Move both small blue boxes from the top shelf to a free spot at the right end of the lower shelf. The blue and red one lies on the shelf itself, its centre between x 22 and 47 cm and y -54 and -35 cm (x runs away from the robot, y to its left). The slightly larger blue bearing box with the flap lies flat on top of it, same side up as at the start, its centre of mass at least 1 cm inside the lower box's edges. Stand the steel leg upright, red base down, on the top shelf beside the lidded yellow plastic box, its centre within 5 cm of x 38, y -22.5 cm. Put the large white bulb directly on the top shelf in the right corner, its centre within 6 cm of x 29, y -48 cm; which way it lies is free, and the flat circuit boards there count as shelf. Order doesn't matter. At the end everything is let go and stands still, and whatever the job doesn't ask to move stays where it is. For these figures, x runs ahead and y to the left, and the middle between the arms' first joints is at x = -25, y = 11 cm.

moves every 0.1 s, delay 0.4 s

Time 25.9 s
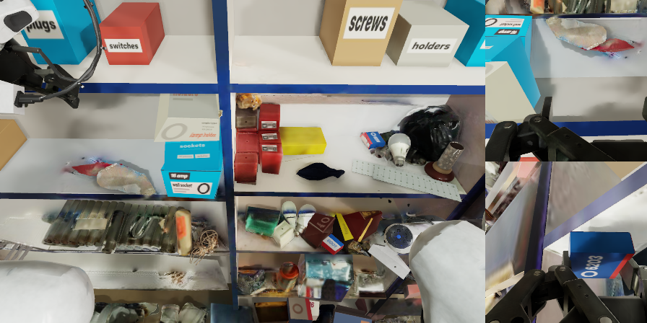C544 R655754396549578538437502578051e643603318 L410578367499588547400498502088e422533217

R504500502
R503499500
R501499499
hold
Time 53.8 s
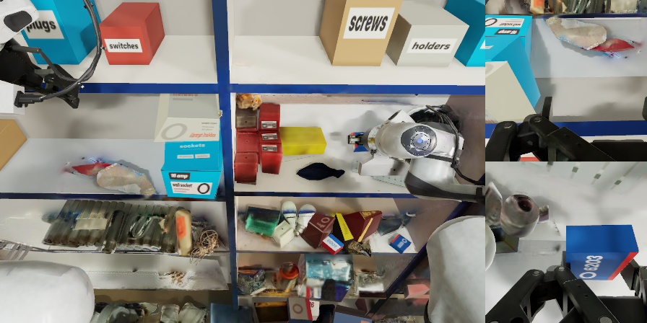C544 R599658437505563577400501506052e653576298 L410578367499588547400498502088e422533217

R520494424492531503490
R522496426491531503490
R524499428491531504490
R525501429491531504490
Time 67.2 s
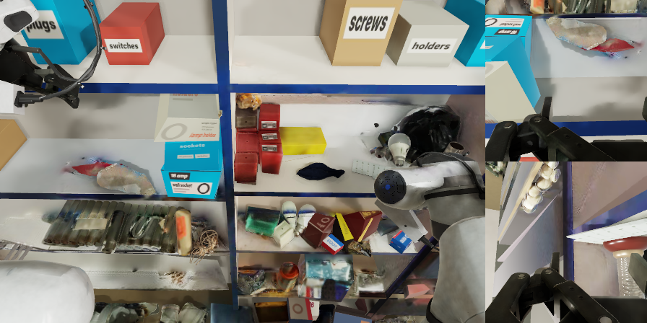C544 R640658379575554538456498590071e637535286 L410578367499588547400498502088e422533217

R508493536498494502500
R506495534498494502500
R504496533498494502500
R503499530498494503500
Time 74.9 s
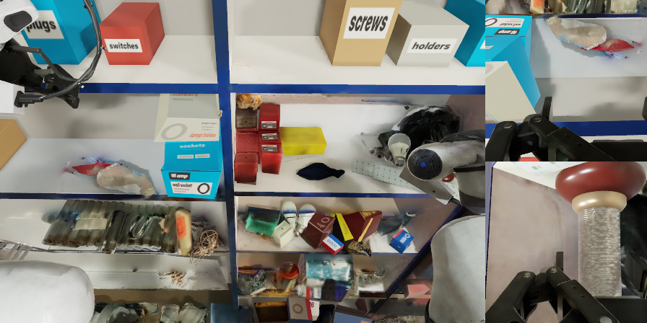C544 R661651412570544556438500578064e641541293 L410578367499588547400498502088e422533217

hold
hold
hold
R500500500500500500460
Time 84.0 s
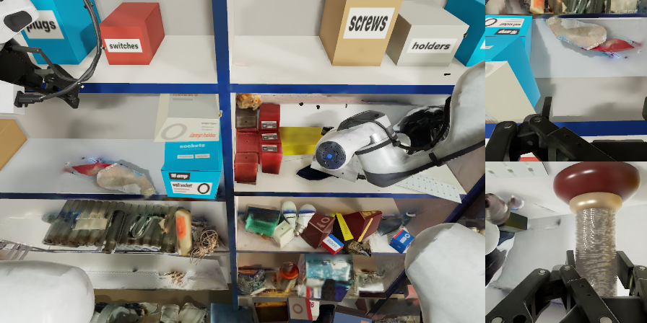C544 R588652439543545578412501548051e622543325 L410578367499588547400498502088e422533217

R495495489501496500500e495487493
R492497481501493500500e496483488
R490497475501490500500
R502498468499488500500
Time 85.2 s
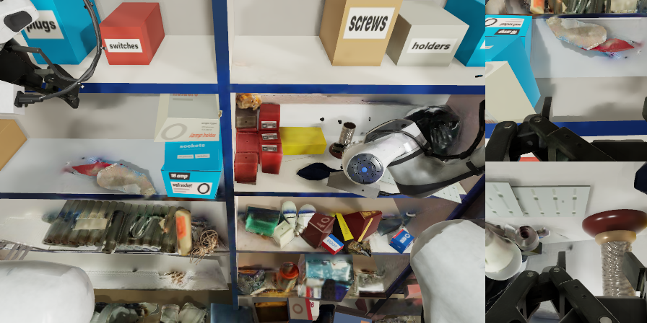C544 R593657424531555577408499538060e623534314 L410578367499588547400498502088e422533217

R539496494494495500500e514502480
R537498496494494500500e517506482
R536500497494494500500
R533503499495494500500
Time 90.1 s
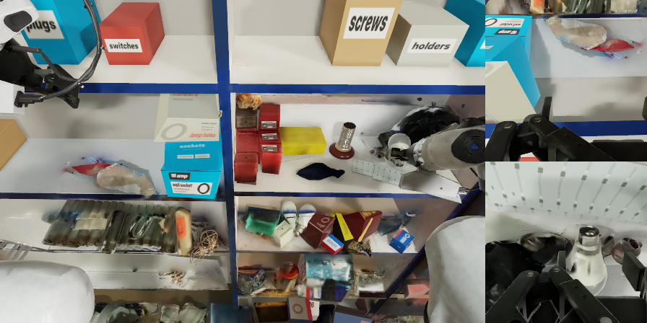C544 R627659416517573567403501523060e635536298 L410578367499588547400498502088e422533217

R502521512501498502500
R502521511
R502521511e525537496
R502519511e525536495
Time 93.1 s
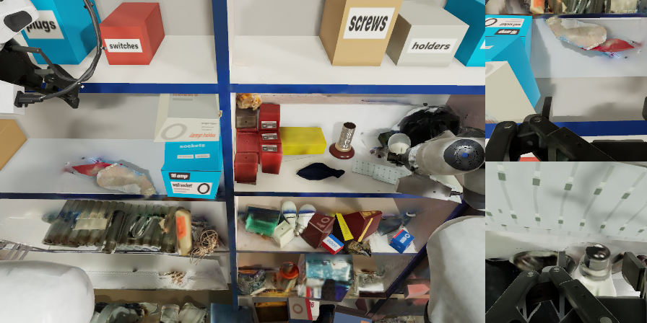C544 R629668421515572568402499522060e646551297 L410578367499588547400498502088e422533217

hold
hold
hold
hold
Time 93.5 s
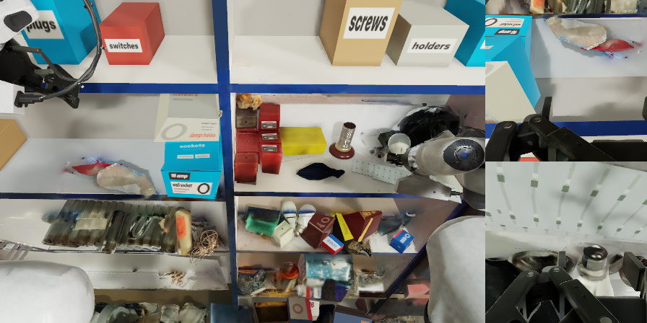C544 R628668420515572568402500522060e645550297 L410578367499588547400498502088e422533217

hold
hold
R500499501500500500460
R501499501500500500460
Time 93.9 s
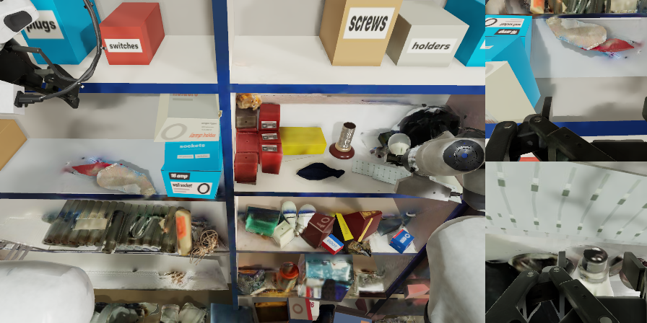C544 R629668420515572567402500522060e645550297 L410578367499588547400498502088e422533217

R501500501500500500460
R501500501500500500460
R500500501500500500466
R500500501500500500466
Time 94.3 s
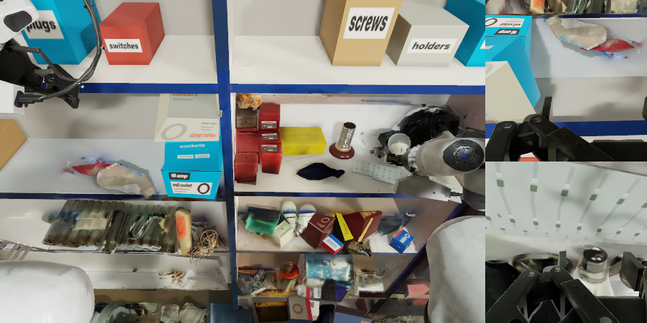C544 R628668420515572567402500522050e645550297 L410578367499588547400498502088e422533217

R500500501500500500466
hold
hold
hold
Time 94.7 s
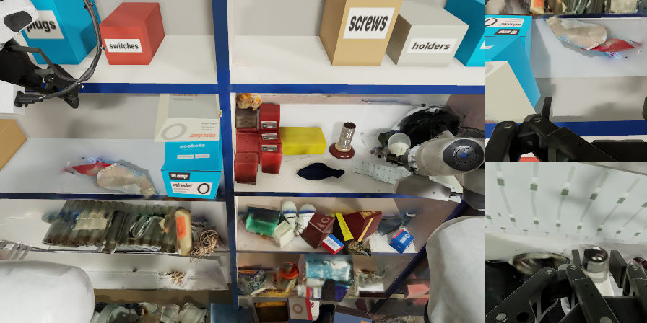C544 R629668420515572567402500522034e645550298 L410578367499588547400498502088e422533217

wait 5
R500499500
R500497499501499500490
R499495499
R499493499502499499490
R498491498503498499490e509507484
R497488498504498499490e510508480
R496484496505498499490
R495483495506498499490
R495482491506499498490
R495481488507499497490e515512462
R497483479505503498490e513508458
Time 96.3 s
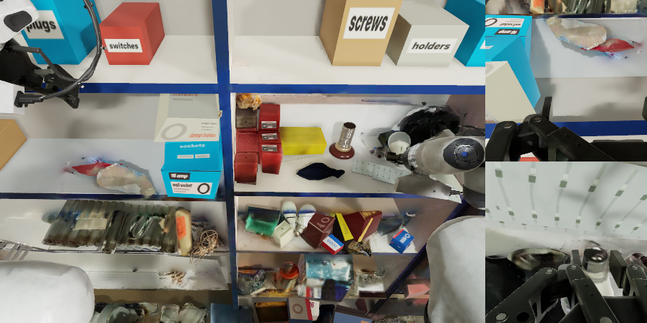C544 R628666421515572568402500522034e645550297 L410578367499588547400498502088e422533217

R499486472503506498490
R503491463500511499490
R506495458497514500490
R510497457495518501490e497488465
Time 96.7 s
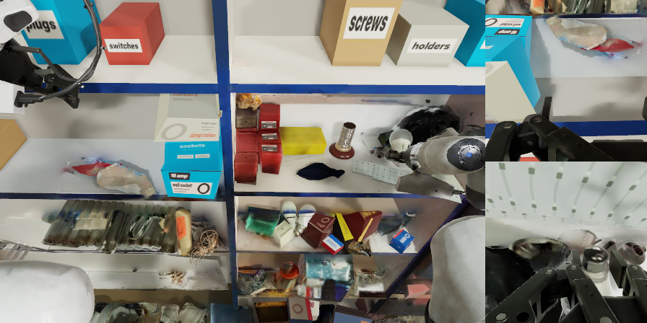C544 R627662419515570570403499522034e646549292 L410578367499588547400498502088e422533217

R514497458495520501490e493484470
R519496464496520500490
R523495470497520500490
R525496478498519500490
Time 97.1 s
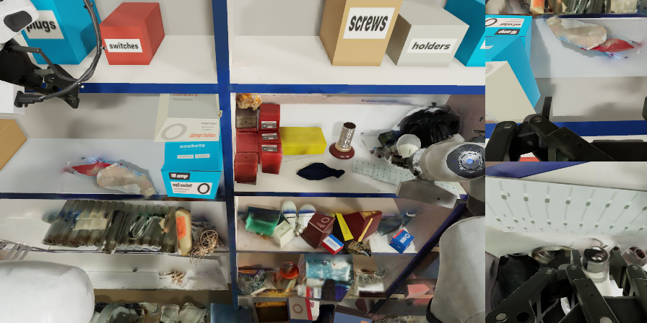C544 R629662409522571567405499532034e647547283 L410578367499588547400498502088e422533217

R525497484499518499490
R517496489500513499490
R514499492499510500490
R512501494499509500490
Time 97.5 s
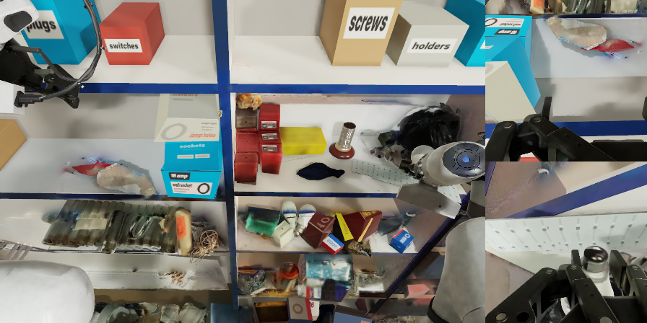C544 R635663400532576557414499550034e646544278 L410578367499588547400498502088e422533217

R512501496499507500490
R511502499499506500490
R510503501499505501490
R509505502499505501490
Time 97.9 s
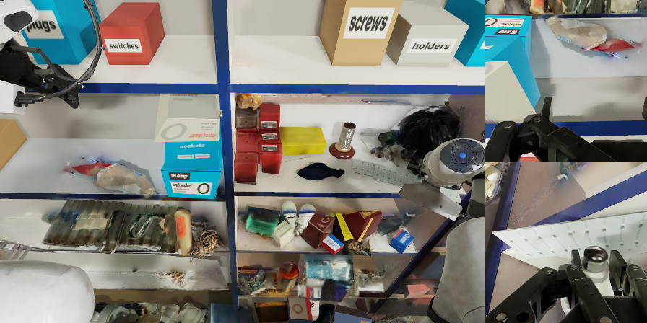C544 R640664397539577551421500561034e645543278 L410578367499588547400498502088e422533217

R507505502499503500490
R506506503499503500490
R506507503499503500490
R506506503499503501490
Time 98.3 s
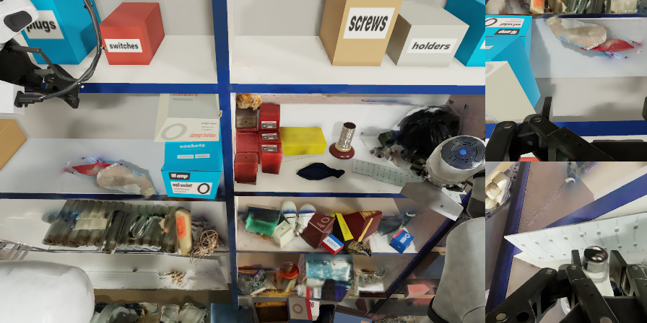C544 R643665396541578547425500566034e645543278 L410578367499588547400498502088e422533217

R504504503
R502503503
R500502503
R499503503
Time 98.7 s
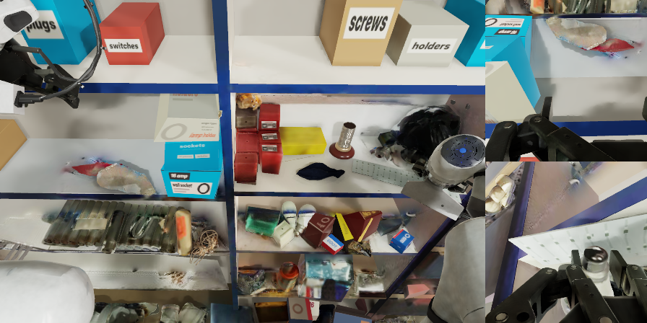C544 R645666396542579545426500568034e645544279 L410578367499588547400498502088e422533217

R499503503
R498503503
R498502503
R498502503
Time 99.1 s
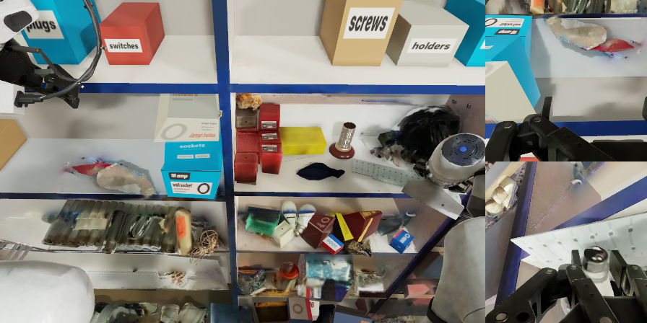C544 R646667396542579544427500569034e645544280 L410578367499588547400498502088e422533217

R498502502
R498502500
R498502499
R498502498
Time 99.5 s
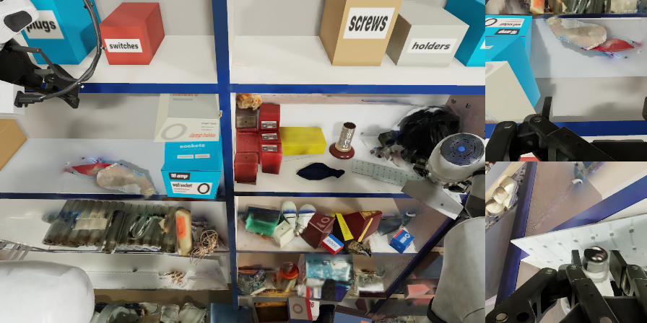C544 R647667397542579544428500569034e645545280 L410578367499588547400498502088e422533217

R498501497
R498501497
R498501497
R498501497500499500526
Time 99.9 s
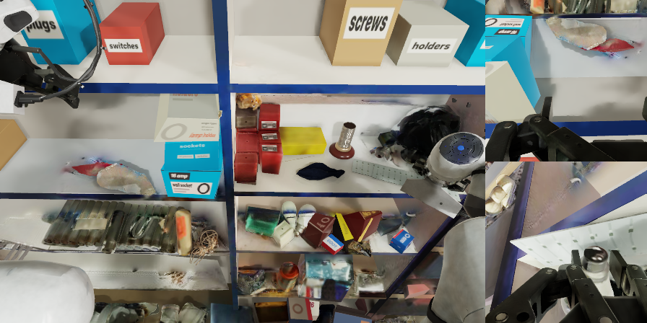C544 R646667398542579544428500569034e646546280 L410578367499588547400498502088e422533217

R498501497500500500526
R498501497500500500526
R499500497500500500518
R502498497500500499505
R504496498
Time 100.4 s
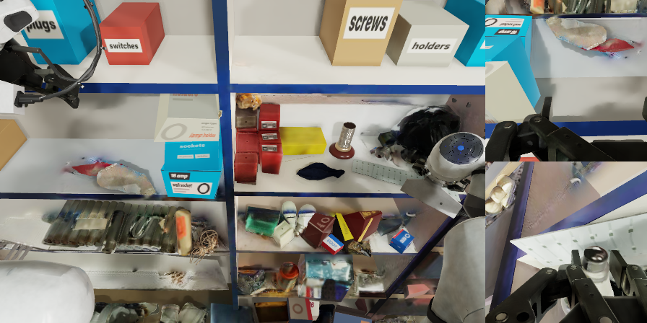C544 R646667398542579544427500569038e646546280 L410578367499588547400498502088e422533217

R504495498
R502495499
R499491498
R497486497502499497500
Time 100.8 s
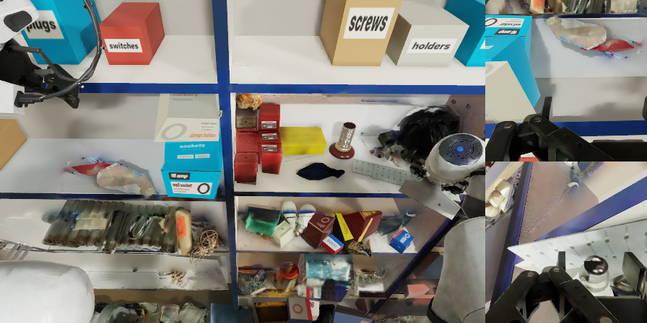C544 R645668397541580544427499569060e647547279 L410578367499588547400498502088e422533217

R494479493503500496500
R493474488504500494500
R491472483506500492500
R489472479508501490500
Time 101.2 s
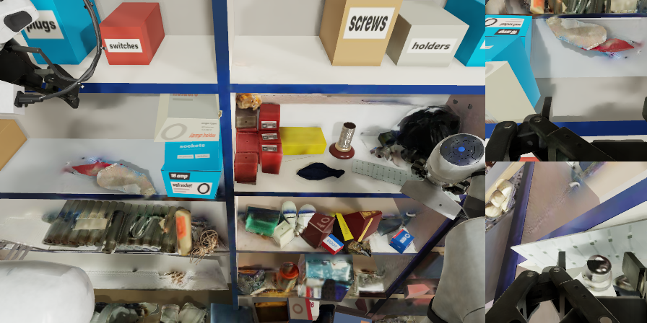C544 R646668397541580544428499569060e647547279 L410578367499588547400498502088e422533217

R487477476508501490500
R485482475508501490500
R486486477507501491500
R487489478507501491500
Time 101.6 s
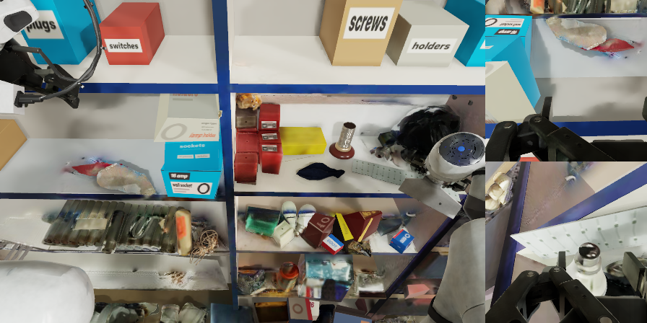C544 R643663396542578547427498568060e646545275 L410578367499588547400498502088e422533217

R489490481507500492500
R490492483506500493500
R492493485505500494500
R493494487505500495500
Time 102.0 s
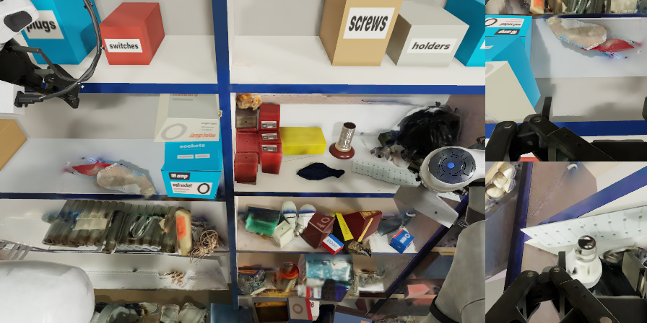C544 R638657390549570553427499568060e643540270 L410578367499588547400498502088e422533217

R496496490504500496500
R498497493503500497500
R501498495502500497500
R501498496502500498500
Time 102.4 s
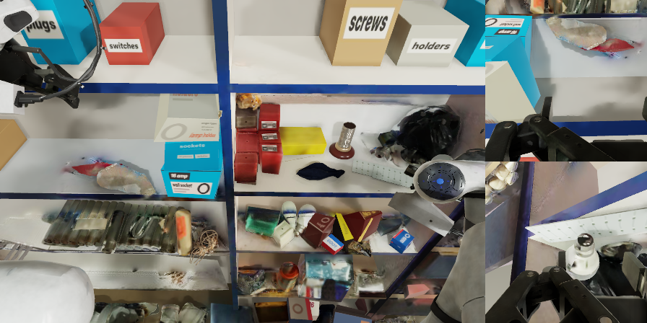C544 R634655386552564556427500569060e641538267 L410578367499588547400498502088e422533217

R501499497
R501499496
R501500496
R502500497
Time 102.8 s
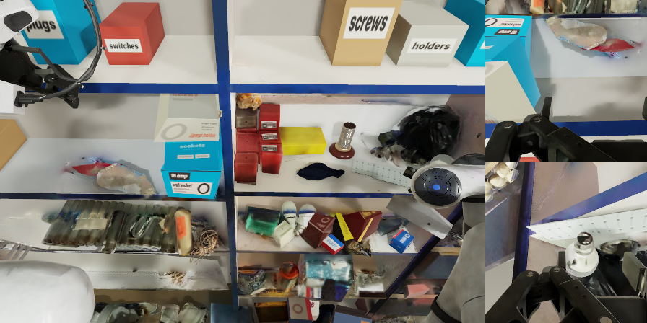C544 R633654385553563557427500569060e640538267 L410578367499588547400498502088e422533217

hold
hold
R498500502
R497501503
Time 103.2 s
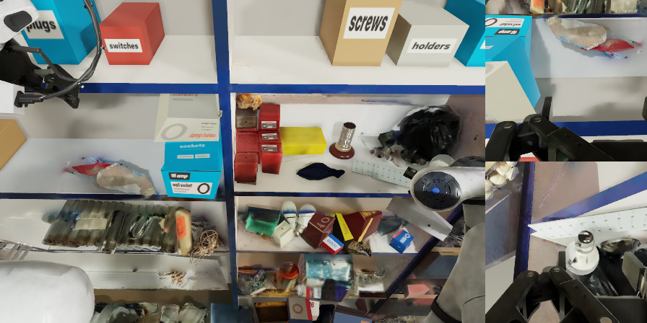C544 R633654384554561558427500569060e639536267 L410578367499588547400498502088e422533217

R497501503
R498501503
R499501503
R500501502
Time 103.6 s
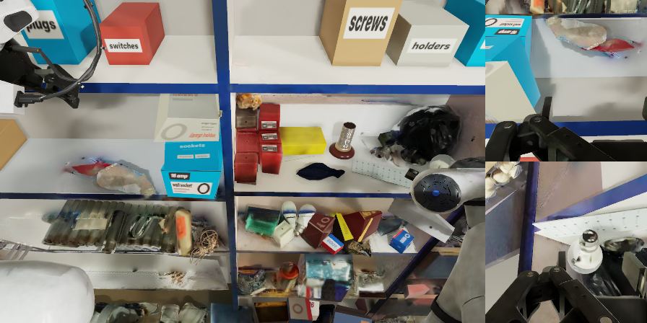C544 R634653383555561558428501569060e637534268 L410578367499588547400498502088e422533217

R500501502
R501501502e501500502
R501501502
hold
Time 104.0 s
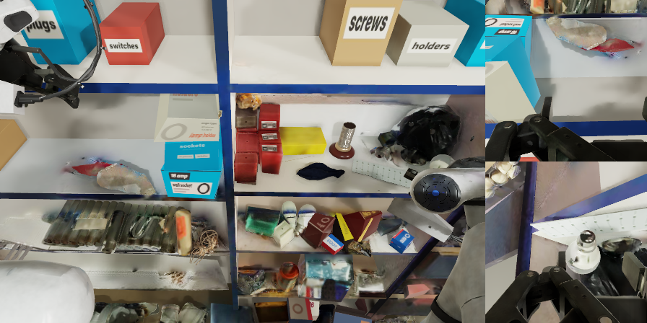C544 R633654383555561558427500568060e637534268 L410578367499588547400498502088e422533217

hold
R501502499
R501502499
R500502499
hold
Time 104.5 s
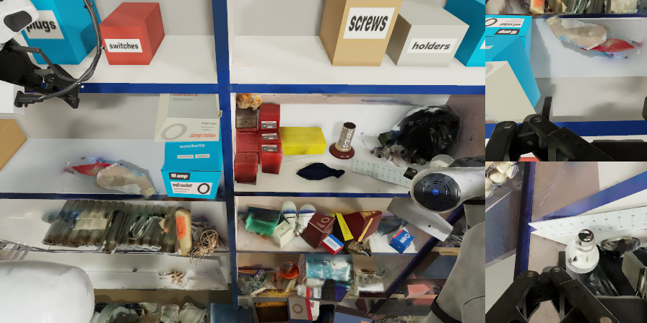C544 R633653384554561558427500568060e637534269 L410578367499588547400498502088e422533217

hold
hold
hold
hold
